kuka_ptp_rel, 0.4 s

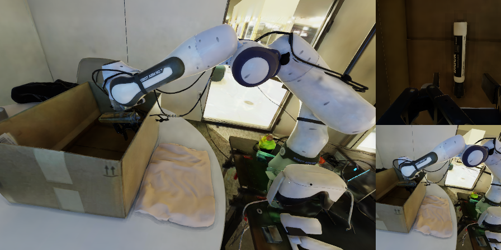R joints 2 59 -6 -64 5 113 83, 720 -27 63, -17 -1 -98, 98 5 -17, 58. Camera 451 534 541, 3 -85 -52, -98 -12 14

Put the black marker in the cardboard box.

PTP_REL {A1 0.15, A2 -6.60, A3 -0.30, A4 0.58, A5 -0.60, A6 -7.07, A7 0.25}
GRIP(87.2)
